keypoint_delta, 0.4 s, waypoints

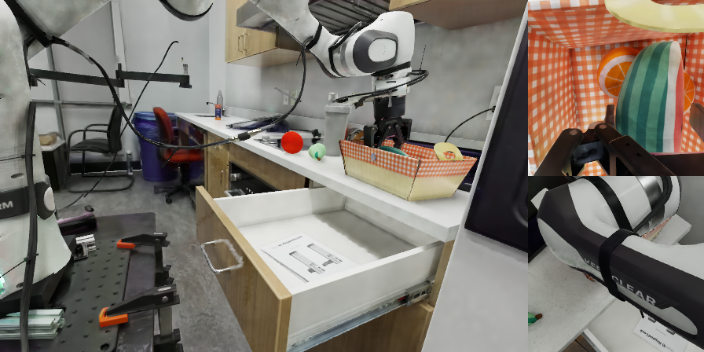R 346 133 701, 16 99 7, 92 -17 36, 71. Camera 396, 2 28 96, 100 -6 0

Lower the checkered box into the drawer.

R480431487495500499503498504
